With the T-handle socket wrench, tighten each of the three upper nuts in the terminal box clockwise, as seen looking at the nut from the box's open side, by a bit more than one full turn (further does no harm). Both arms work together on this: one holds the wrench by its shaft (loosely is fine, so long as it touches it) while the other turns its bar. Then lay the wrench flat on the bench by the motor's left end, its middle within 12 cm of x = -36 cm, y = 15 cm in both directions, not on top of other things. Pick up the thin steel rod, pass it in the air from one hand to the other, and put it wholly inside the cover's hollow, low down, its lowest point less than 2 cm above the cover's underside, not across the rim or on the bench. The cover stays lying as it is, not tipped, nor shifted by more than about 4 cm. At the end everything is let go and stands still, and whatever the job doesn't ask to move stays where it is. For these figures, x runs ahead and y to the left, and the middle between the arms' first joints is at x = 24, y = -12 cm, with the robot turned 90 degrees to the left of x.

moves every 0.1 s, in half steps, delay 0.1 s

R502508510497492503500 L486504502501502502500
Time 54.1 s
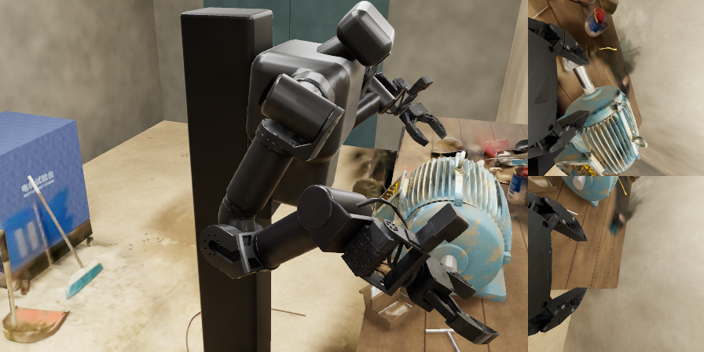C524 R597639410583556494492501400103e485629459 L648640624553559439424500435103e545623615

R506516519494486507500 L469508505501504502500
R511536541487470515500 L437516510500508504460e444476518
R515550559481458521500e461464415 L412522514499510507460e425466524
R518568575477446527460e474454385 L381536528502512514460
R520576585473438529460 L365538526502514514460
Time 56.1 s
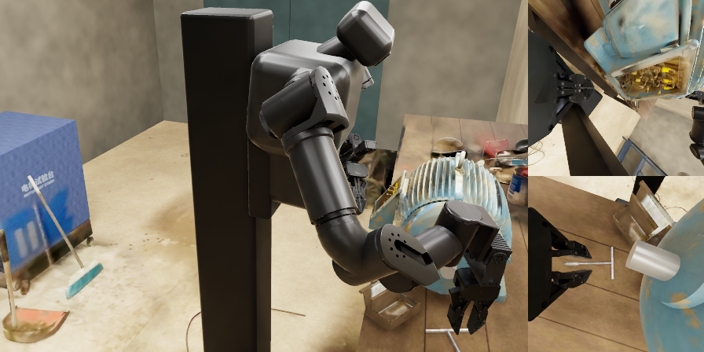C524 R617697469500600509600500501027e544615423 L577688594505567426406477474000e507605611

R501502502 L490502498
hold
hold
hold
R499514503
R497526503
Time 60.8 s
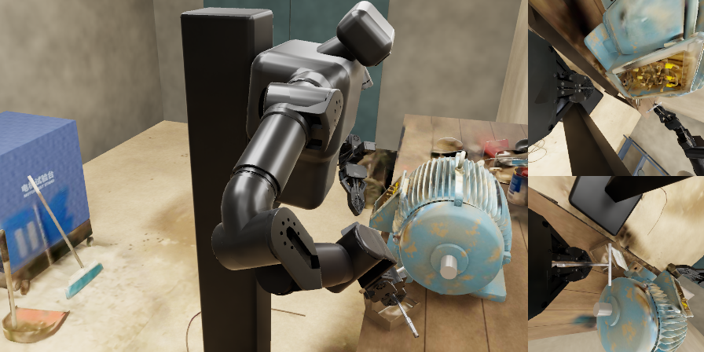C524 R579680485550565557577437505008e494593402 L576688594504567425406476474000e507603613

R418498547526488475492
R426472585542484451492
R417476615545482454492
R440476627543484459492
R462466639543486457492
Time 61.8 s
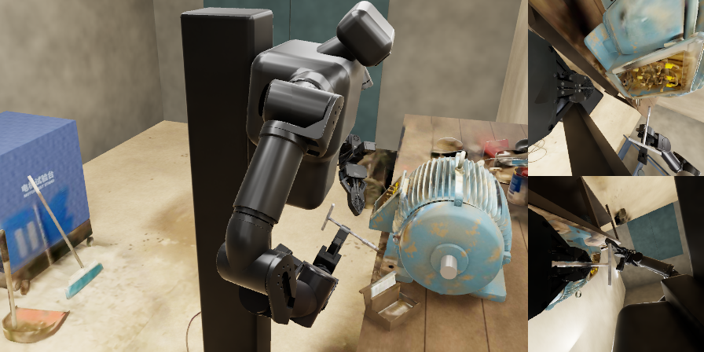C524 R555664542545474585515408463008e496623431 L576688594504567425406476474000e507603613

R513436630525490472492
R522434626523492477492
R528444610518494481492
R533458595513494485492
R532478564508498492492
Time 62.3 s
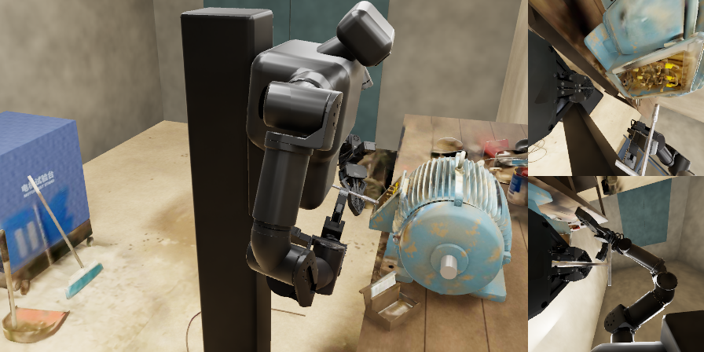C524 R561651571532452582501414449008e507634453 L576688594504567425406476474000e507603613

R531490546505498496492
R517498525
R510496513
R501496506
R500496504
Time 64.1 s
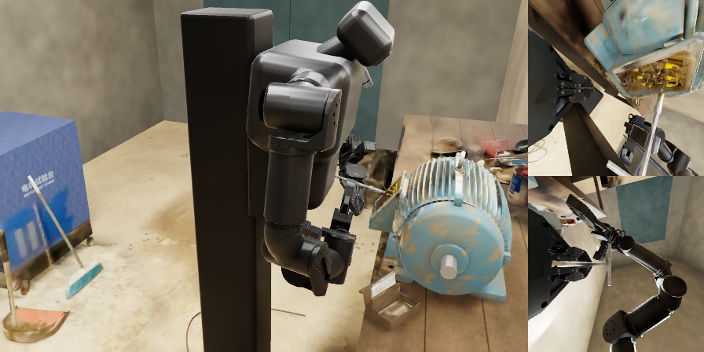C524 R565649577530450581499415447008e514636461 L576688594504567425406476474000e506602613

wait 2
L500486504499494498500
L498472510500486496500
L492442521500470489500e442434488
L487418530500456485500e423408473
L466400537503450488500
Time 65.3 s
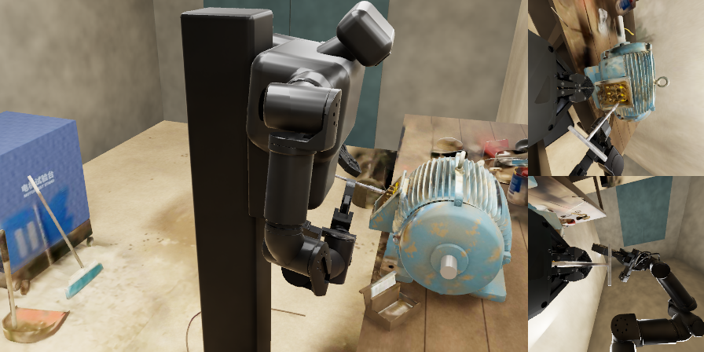C524 R565650577530450581499415447008e514636461 L573651597565556449440498420000e487554604

L459446435498468494500e518398486
L464454442498472494500e520422491
L471468454497482497500
L479476466497486499500
L492488486499490498500e506484499
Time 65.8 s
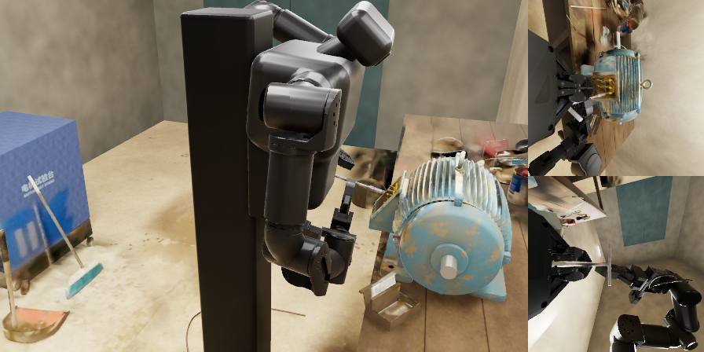C524 R565650577530450581499415447008e514636461 L567640584578551465459500409000e489536600

L496498495e506494508
hold
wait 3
R502500499
R506500499
R510502498
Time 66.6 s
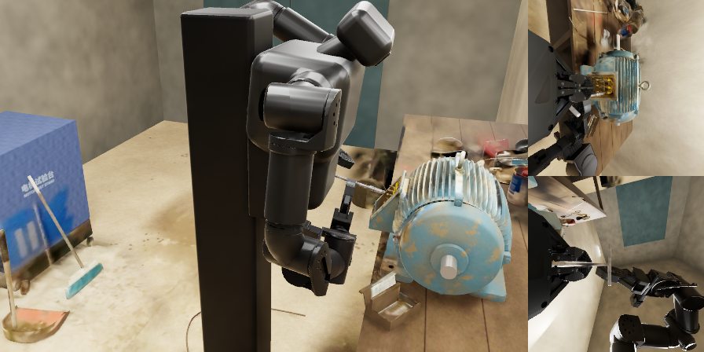C524 R566650577530450581500415447008e514636461 L566640584579551466460500408000e490534600

R514502496
R515502495
R517502493
R517504493
R515508495
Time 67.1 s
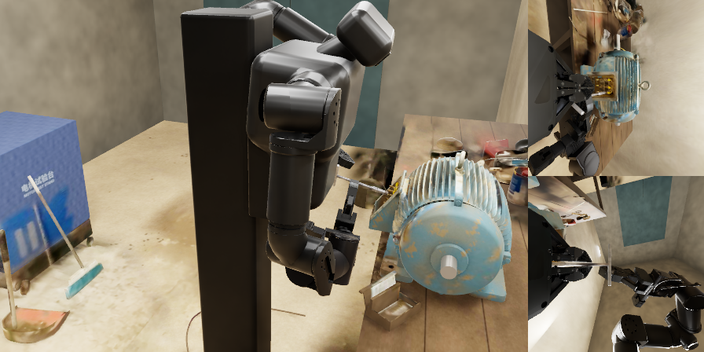C524 R568650576530449581500415447008e516636462 L566640584579551466460500408000e490534600

R514508498
R514508496e521498498
R515508495e522498495
R507510497498500496492
R510508498498504496492
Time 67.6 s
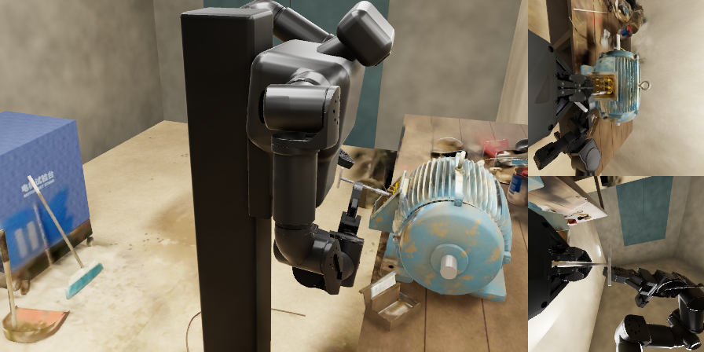C524 R571651575530449580499416446008e520636462 L566640584579551466460500408000e490534600

R511510500495506493492
R511512500494508492492
R511512500493508490492
R513510501493510490492
R513510501494510492492
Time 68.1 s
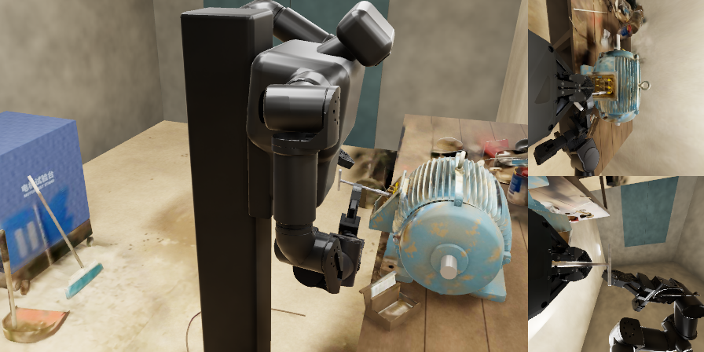C524 R571653576529449581491414450008e520636463 L566640584579551466460500408000e490534600

R513508499494510492492
R512506497495508493492
R509504496498504496492e509500496
R508498494501500502492e513498490
R509494490502498506492
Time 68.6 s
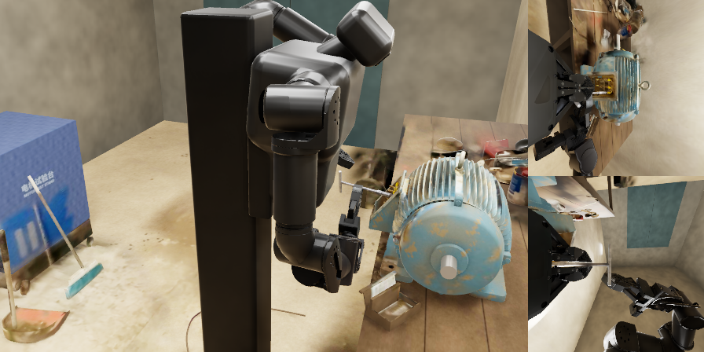C524 R571654577530450581487414452008e520636463 L566640584579551466460500408000e490534600

R508492488504496509492
R508490488505494511492
R508490488505494511492
R508492488505496511492
R509496492502498506492
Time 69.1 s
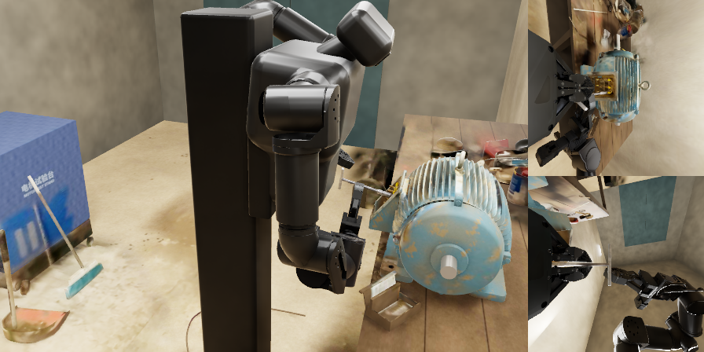C524 R572651575530449580499415447008e521636461 L566640584579551466460500408000e490534600

R508500494
R507500497
R506500498
R504500498
hold
R504500498e508498494
R504500498e508498494
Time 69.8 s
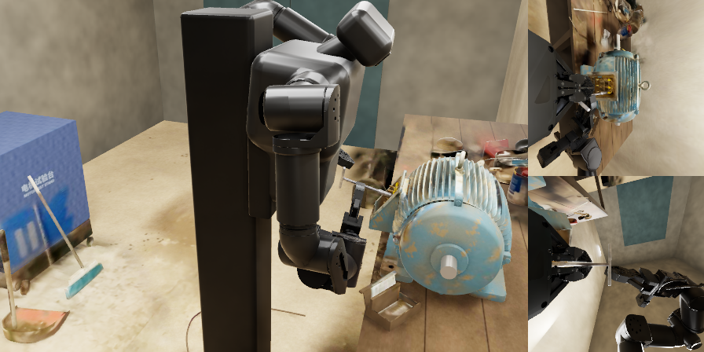C524 R572651575531449580499415447008e522635460 L566640584579551466460500408000e490534600

hold
hold
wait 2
R501500497500500500509 L496510495500500500509
L492522492
R502500499498500501514 L492532492e503530531
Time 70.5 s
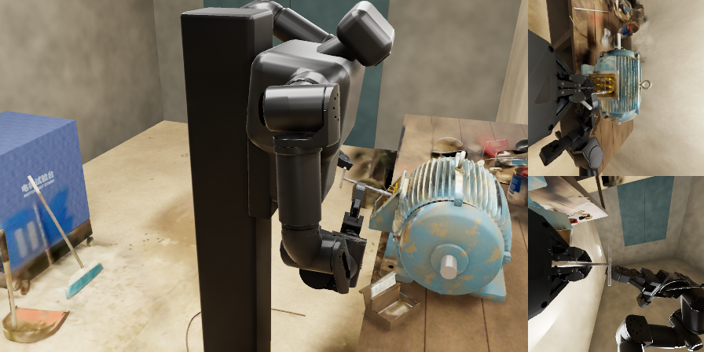C524 R572651575530449581499415447008e523635459 L565642583578552465459500409000e490536601

R501500502496498502500 L493538490e507534541
R502500510485496506496 L494524487
R505498515474494509495 L502508495
R505494511474494509495 Le520500537
R505492511474492509500 Le528498549
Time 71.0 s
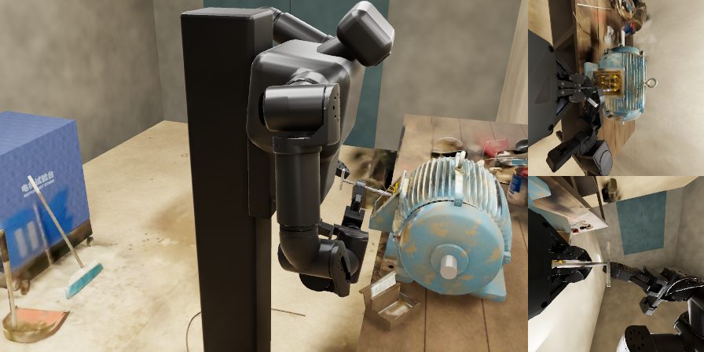C524 R573651578529464589506408461012e522635454 L564647582579551467461501408000e491540607

R505494507483494505495 L499494492
R504494500494498501495 L497488493
R504498500498500501495 L500472491e526472524
R504500498498502501495 L503460486e536460528
R504502498 L496462471
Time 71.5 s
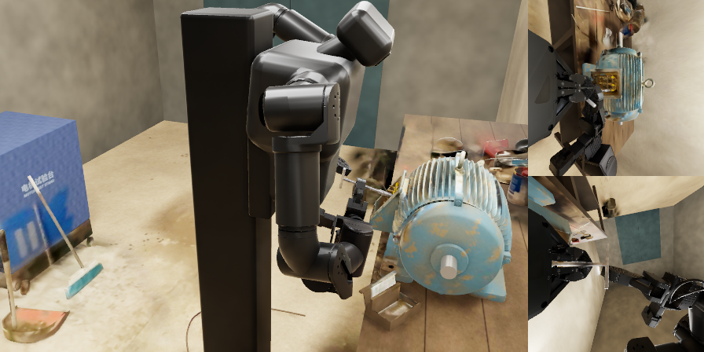C524 R573650579528473592510405469008e521634450 L564642580579551466460500408000e495537613

R504500498e509498496 L492468466
R506500498500500500509e512498497 L483492457e501494497
R506502499 L474514439e492518501
R510500502 L469546439
R510500502 L473568459
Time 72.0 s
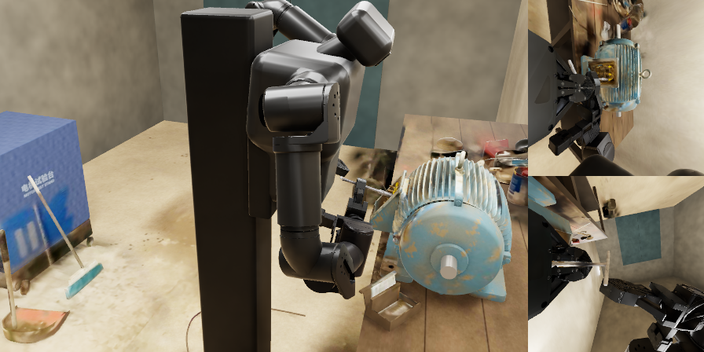C524 R573650579528473592510405469008e522634449 L558643568578552465459500409000e496538614

R507500501 L482584488e485592520
R506500499 L491586515e503596538
R504502500 L501576541
R504502498 L511562561
R503502497 L525534578
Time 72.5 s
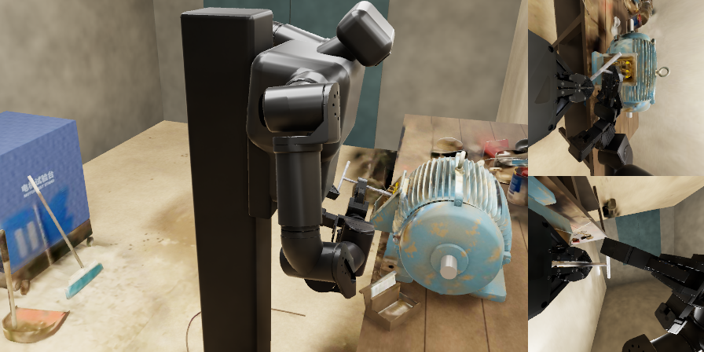C524 R574650579528473592510405469008e522634450 L555662574578552466460499408000e496554619

R502504495 L536510583
R501504493 L542474576
R501506493 L539450564
R499508494 L535424535
R500508496498500501509 L531412511
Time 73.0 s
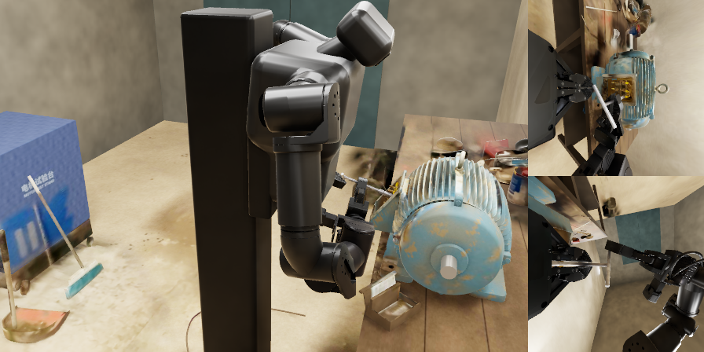C524 R574649579528472592510406468009e522634449 L564656590579551466460500408000e504550627

R501508497 L515410480
R501508497 L505416461e497412464
R502508499 L492440440e475434448
R504506500 L484458428
R505504502 L476494425
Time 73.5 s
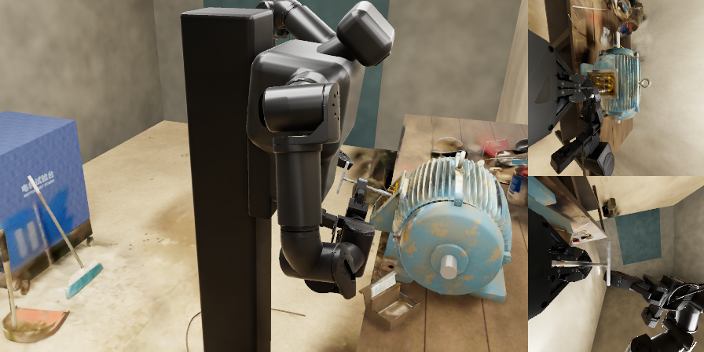C524 R574650578528473592510406469009e522634449 L564638578578551464458500409000e504536622

R504502505 L471520428
R504500505 L473550444
R504498505 L477570462e466580497
R503498503 L485582491e486594519
R503500503 L489586509
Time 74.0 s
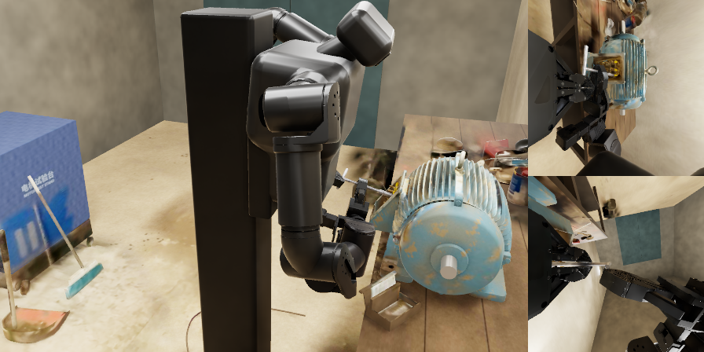C524 R574650579528473592510405469009e523634449 L555651566578552466460500408000e496545617

L501576541
R502500499e509498496 L512562562
R501502497e510498493 L526532576
R497504497 L535508581
R497504497 L537474569
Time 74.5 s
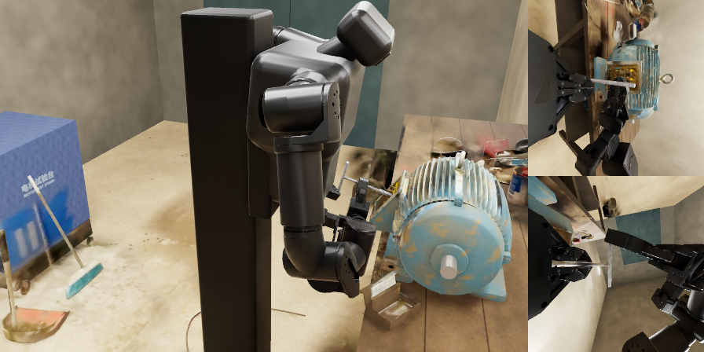C524 R575650579528472592510406469009e524633449 L558664582579551466461499408000e500557624

R496506495 L534452557
R497506497 L524448531
R497508497 L517454514
R497506499 L509474505
R497506499 L504488505
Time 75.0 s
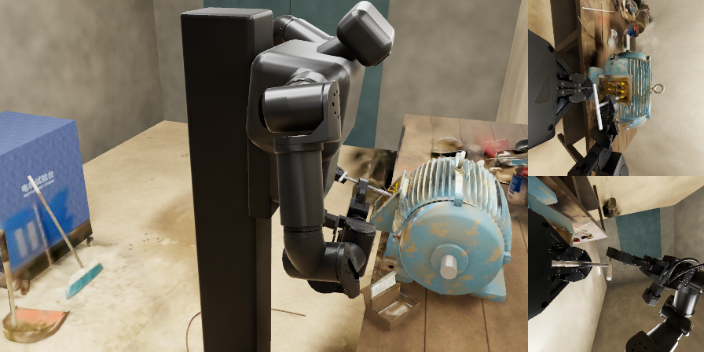C524 R574650578528472592510406469009e524633448 L564654590578551465460500409000e507549630

R498504501 L503498503
R498504501 L502500504
R498504501 L496508506
R498504501 L489514509
R498504501 L490514507e484514489
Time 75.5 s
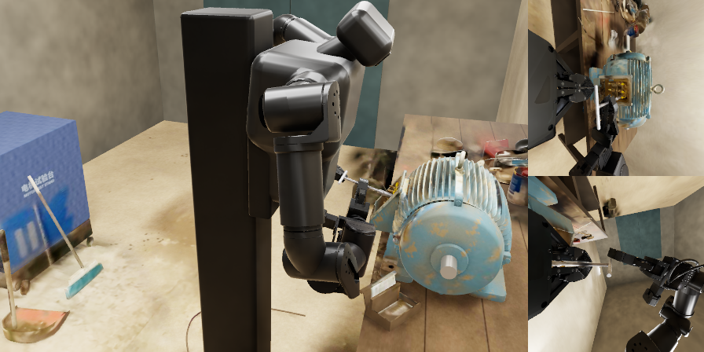C524 R574650578528473592510405469009e524633448 L562655591578552465460500409000e507549630

L492512506e485512491
L500506504
hold
hold
hold
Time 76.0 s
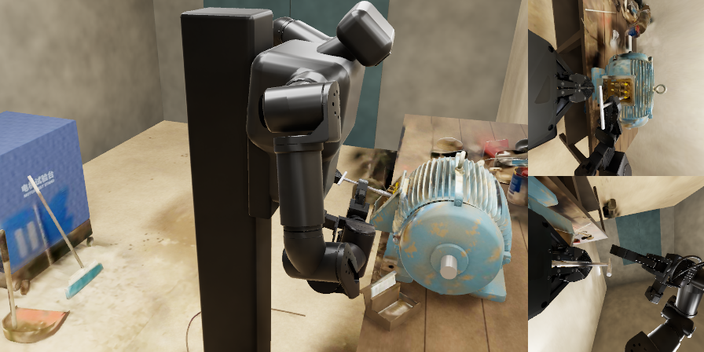C524 R574650578528473592510405469009e524633448 L561657591579551465460500408000e505551629

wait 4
R500500500500500500490 L494498501500500500490
L486498502
R497500499498498501492 L474498505
R497500499496496502492 L467500505
R487498501498496501492 L465500504
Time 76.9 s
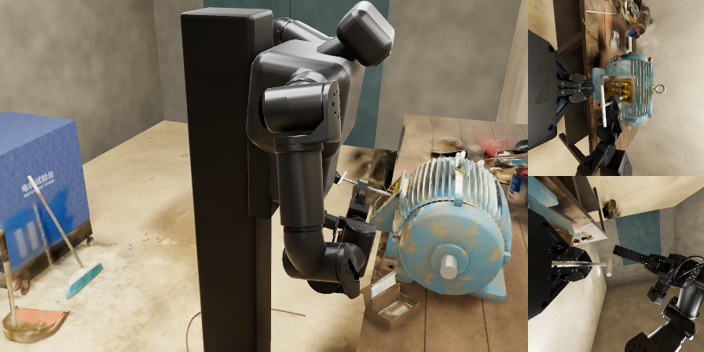C524 R574651578527474593511405471008e523633448 L557656592579551465460500408000e504551628

R481496506 L467498504
R470492511 L475498509
R462490512504500498492 L482500514
R468490512 L495500518
R476494510504502500492 L504502520
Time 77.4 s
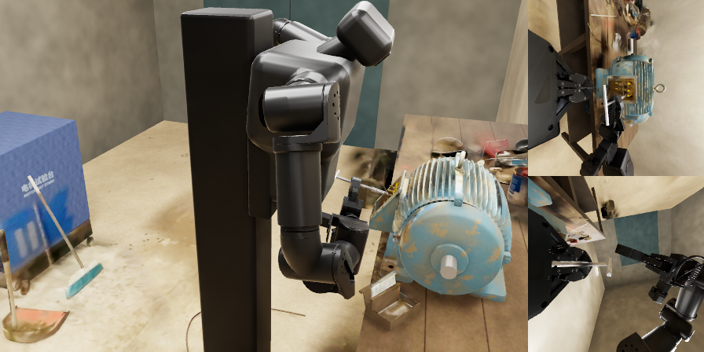C524 R568649580526473593510405470008e522634449 L552656595579551466460500408000e503552626

R495494519506502499492 L510500522
R505494531510502498492 L509500525
R515492530509502496492 L506500519
R514496527508502499492 L506500513
R513498516 L503498507e497496497
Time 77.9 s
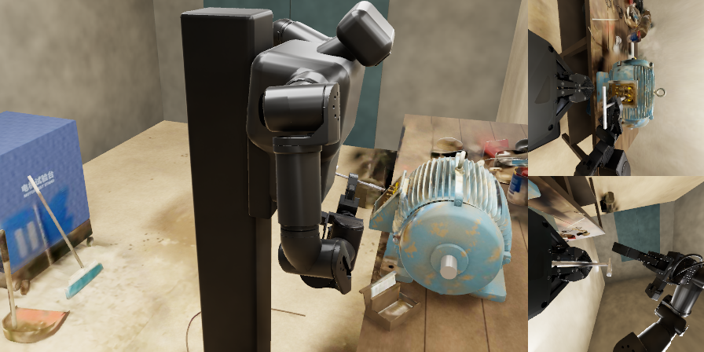C524 R569648586527467590507407463008e522635455 L553656600579551466460500408000e505553629

R512500508 Le495496493
R510500502
R507496501
R504494500
R504494498
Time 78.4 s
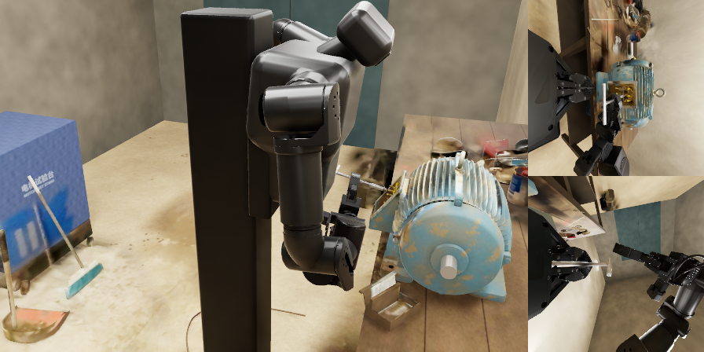C524 R570649587527466590507407463008e524635457 L554656600579551465460500408000e504552628

R504494498
R504496498
R504496498
R504496498
R504496498
R504496498
R504496498
R504498498
R502498499
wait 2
R504500498 L502500499
R508500499 L502502499
R512502497499498498492 L504502498
R515504495 L505502496
R517504495 L507500497
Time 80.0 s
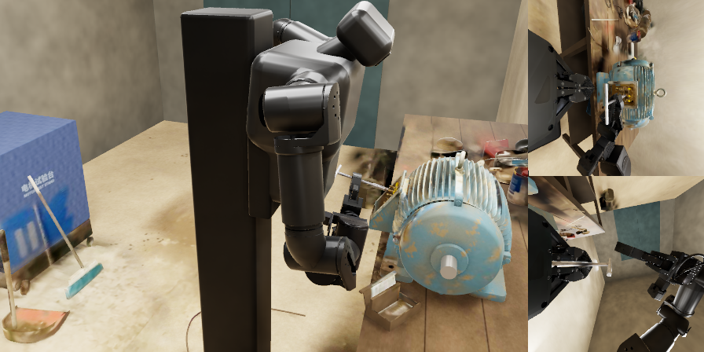C524 R572649586526466590507407463008e525635457 L554656600578552465460500408000e505552628

R514504496500498500492 L507500497
R513506499 L507502497
R515508500 L507502497
R513506499 L508500499
R512506497 L508500499
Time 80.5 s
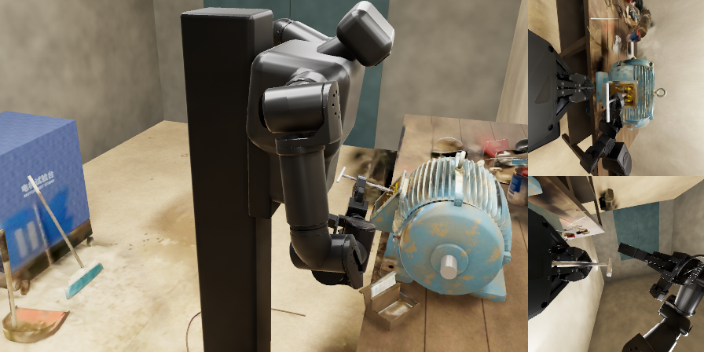C524 R575650586525466591507407463008e528634458 L555656599579551465460500408000e505552628

R510508498498502496492 L506500499
R511510500498504494492 L506500499
R512510502494506492492 L506502499
R512512502493508490492 L506502498
R512512502494510492492 L507502497
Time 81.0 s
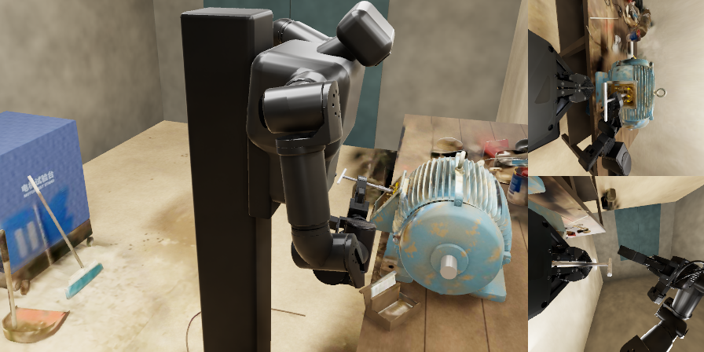C524 R575652586525466591501406465008e528634458 L556657599578551465460500408000e505552629

R512510502494510492492 L508500499
R511510500494510492492 L508500499
R511510500496508491492 L508502499
R504506498498504496492e506498498 L507502497
R505502496 L507500497
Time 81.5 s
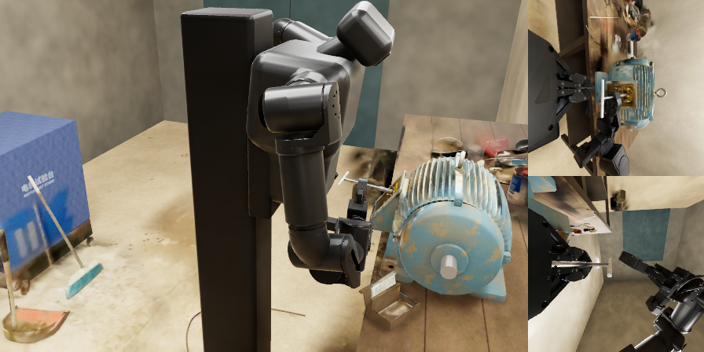C524 R577653587528467590494406468008e527635459 L557657598578551465460500408000e506552629

R504498494500498504492 L508500499
R503494492503494507492 L510502498
R504492489504494509492 L514502496
R504490489505494511492 L517502495
R503490492505494511492 L519504494
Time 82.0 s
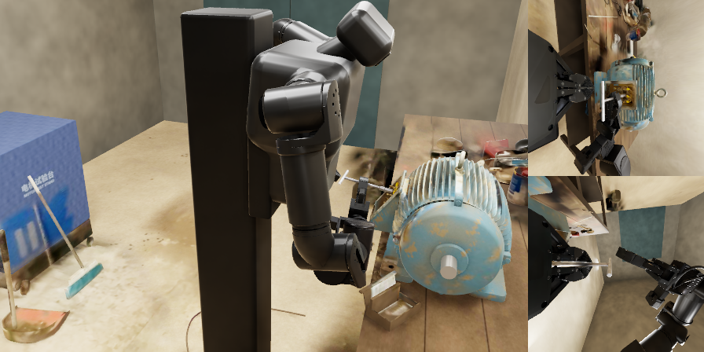C524 R577651585526467591503406465008e529634457 L560657598578551465460500408000e506552630

R505492491506494508492 L518504492
R505496496502496506492 L518502492
R506500499 L521502493
R504500500 L515502495
R503500501 L512500497e497500497
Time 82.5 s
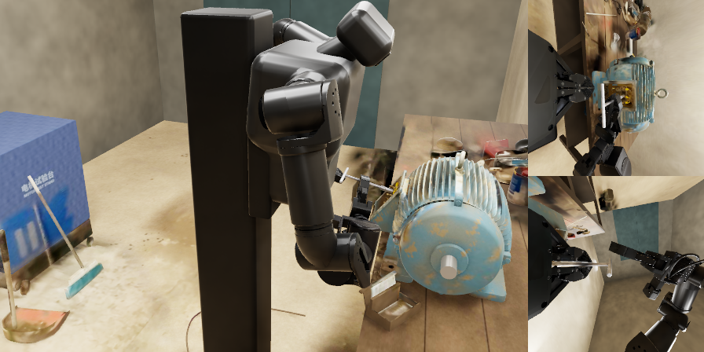C524 R577650584525466591508407463008e531634457 L563658596578551465460500408000e507553630

L506500499
L504500498
hold
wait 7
R503502501499502498509 L504498498500500500509
L506498498
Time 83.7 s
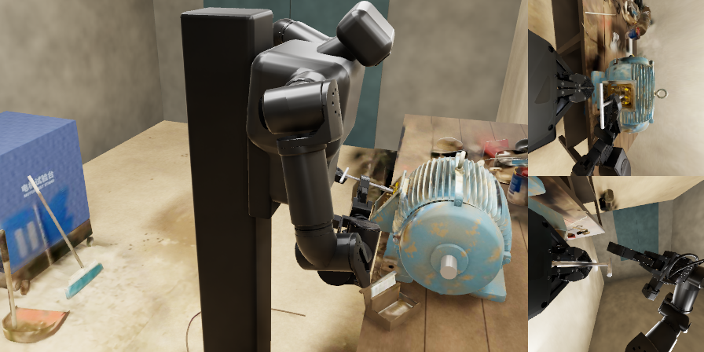C524 R577650585525466591507407463008e531634457 L564658596579551465460500408000e507551630

L512482508
L518466516
R499502498 L519442509
L519424498
R499504498 L507420471
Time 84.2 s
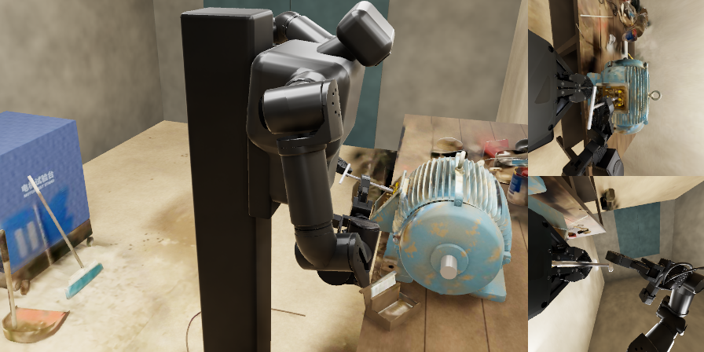C524 R578649585526466590506407463009e530634457 L569648597579551466460500408000e509544630

R496508500 L497426447e491422460
R494506502496498502500 L481454432e466446447
R495504504 L475476423
R497500503 L471512428
L469538433
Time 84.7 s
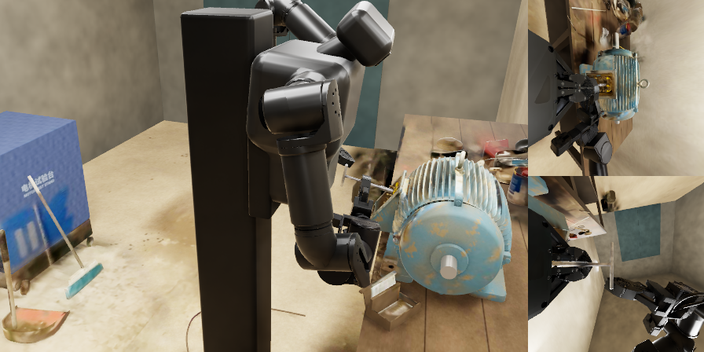C524 R578650585526468591507407465008e530634457 L564639579578552465459500409000e504535622

R497500503498500501500 L471564454
R498498505 L476580475
R496496502 L484588509
R496496500 L490586533e503588527
R496496500501498502500 L502570560e521568539
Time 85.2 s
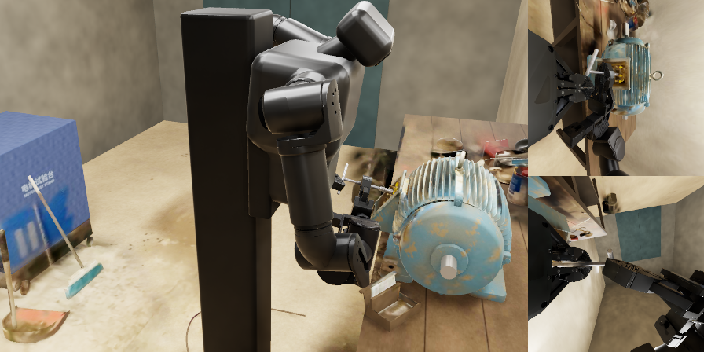C524 R579651586527469591507406466009e530634457 L558658576579552466460500408000e497550620

R495496498 L514550572
R493496494 L530518583
R491502493498500501500 L536492583
R491502495 L535458565
R491504495 L533436551
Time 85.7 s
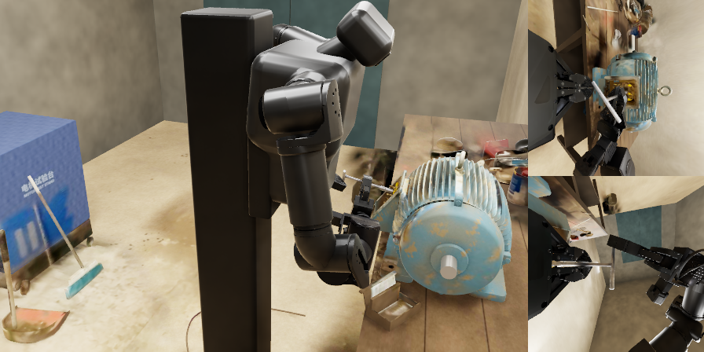C524 R579650585528470591507406467009e530634456 L565661595579551466461500408000e505554628

R491506495 L526418519e529414507
R492506497498498501500 L519412498e519406489
R493506499 L505418472
R493506499496498502500 L497424447
R494504501 L483454431
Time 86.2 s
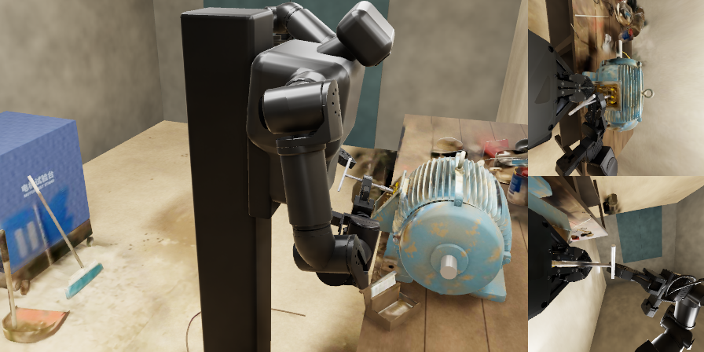C524 R579650585528471592508406468009e529634455 L569641590579551465459500409000e508538627

R494502502 L475478423
R497502503499500503500 L470512430e450510454
R497500503 L469536439
R495498504e509498496 L476550460
R495496504e511498495 L483554477
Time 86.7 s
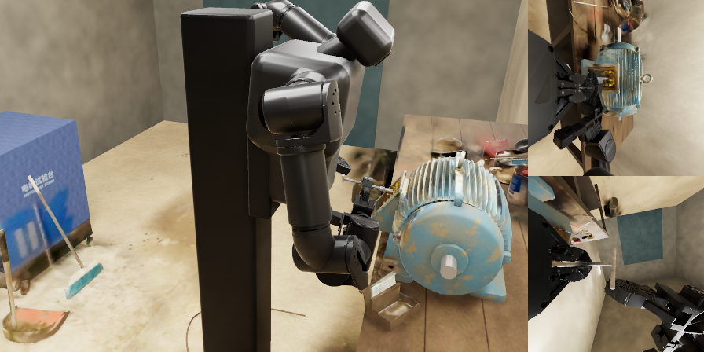C524 R580651585529473592509405469008e529634455 L561644574578552465459500409000e500537619

R491496504 L492536492e497540514
R491494504 L495520498e510522522
R493492503 L495508498
R493492503 L494502501
R493492503 L490492502
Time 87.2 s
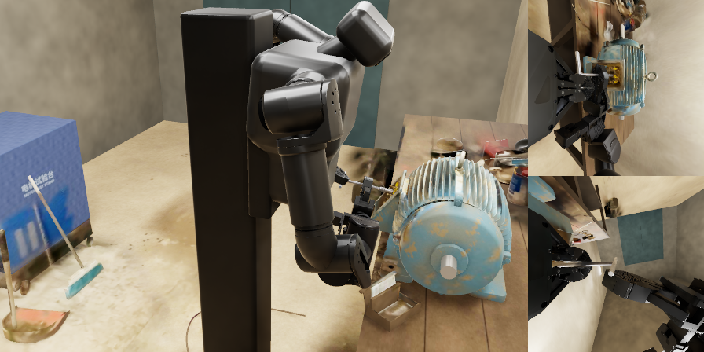C524 R580652585529473592509405469009e530633455 L561648573579551465460500408000e499543620

R491494504 L487482501
R491494504 L488482503e515478509
R493498503 L491484504e516482511
R492500501 L493492499
R492500501 L496496500
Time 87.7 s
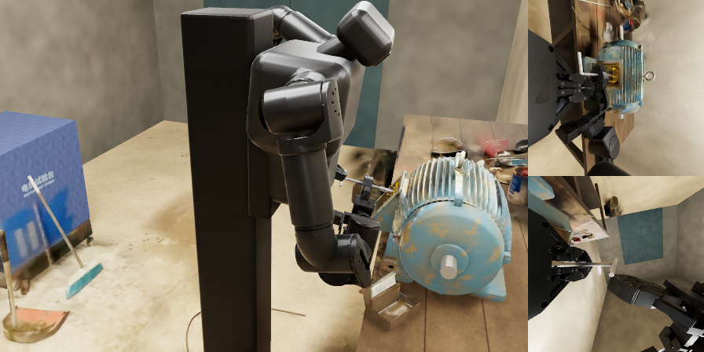C524 R580651585529472592509405469008e531633455 L559645573579551465460500408000e500541620

R492500501 L498498501
R492500501
R492500501
R493500503
R496500502
hold
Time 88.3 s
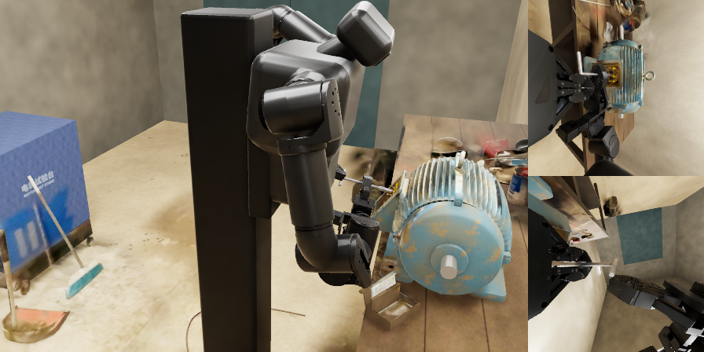C524 R579651585528472592509406468008e530634455 L559645573579551465460500408000e500540621

hold
R499500503496502502490 L495498504500500500490
R502500506495504504492 L491496508
R505498507498508505492 L480494515
R506498508496512506492 L473492518
R495496509498508505492 L469492520
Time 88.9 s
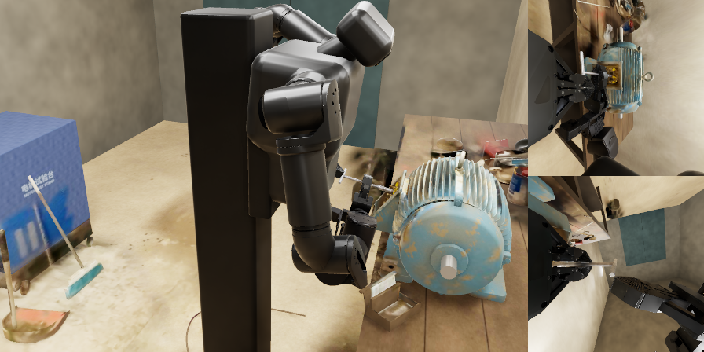C524 R580650587534476591510405471008e528634455 L556643575579551465460499408000e501539620

R483494507 L471492519
R475496509 L478496520
R467498510502502499492 L485498522
R470498511 L495500524e515498515
R478500510 L502500525e519498518
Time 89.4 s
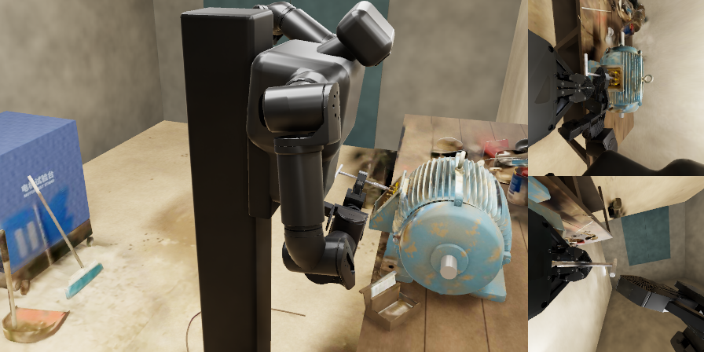C524 R575649589536475590510405469008e524635457 L552641580579551466460500408000e502538621

R495498518 L506500524
R504500529 L505502522
R509500531 L503502516
R512504528 L501502513
R512504517 L501502508
